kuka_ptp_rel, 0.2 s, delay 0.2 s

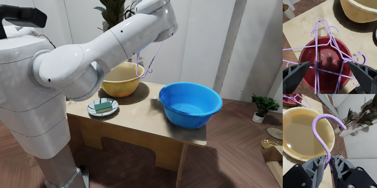R joints 34 -52 -27 -73 54 16 46, 619 -117 439, 54 46 -70, 82 -12 55, 14. L joints 3 -8 -5 -82 -42 52 -54, 462 448 232, 37 -21 -91, -50 -86 -1, 78. Camera -286 -516 637, 79 33 -51, 38 -92 0

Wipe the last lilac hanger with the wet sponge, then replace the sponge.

R: PTP_REL {A1 -2.48, A2 -0.96, A3 2.31, A4 -1.56, A5 2.86, A6 1.76, A7 -7.79}
R: GRIP(0.0)
L: PTP_REL {A1 0.70, A2 0.29, A3 -0.61, A4 -4.96, A5 -4.03, A6 2.47, A7 4.57}
L: GRIP(78.8)
